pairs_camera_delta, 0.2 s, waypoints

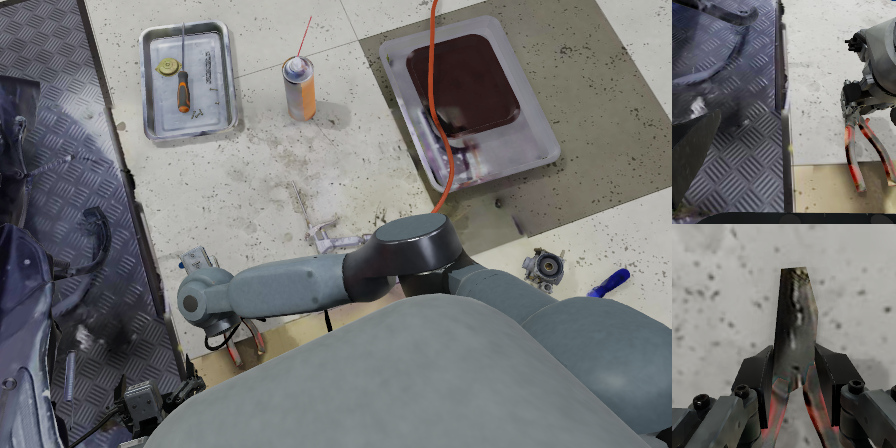R -227 158 1215, -9 15 98, 89 -42 15, 27. L -291 227 955, -26 -53 81, 95 -30 10, 101. Camera 1209, 0 -33 -94

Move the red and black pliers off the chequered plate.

R: position x=+0 y=-7 z=-15 grip=-27
